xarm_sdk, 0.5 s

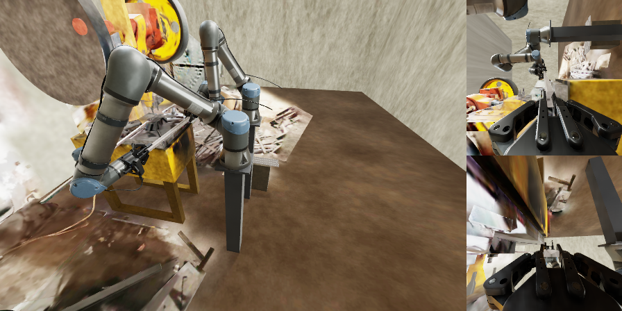R 380 -73 43, 16 84 -51, -98 19 0, 30. L 456 248 24, -22 -97 6, -1 -6 -100, 12. Camera -141 956 527, 17 -81 -57, -98 -21 0
right.set_servo_cartesian([379.9, -72.6, 43.0, -179.5, 59.0, -100.4])
right.set_gripper_position(288)
left.set_servo_cartesian([456.1, 248.3, 24.3, -86.5, 0.2, 167.1])
left.set_gripper_position(120)

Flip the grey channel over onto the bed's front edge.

right.set_servo_cartesian([378.1, -72.3, 32.7, -179.8, 58.2, -101.3])
right.set_gripper_position(1)
left.set_servo_cartesian([458.7, 247.6, 23.6, -88.4, 0.3, 166.5])
left.set_gripper_position(3)
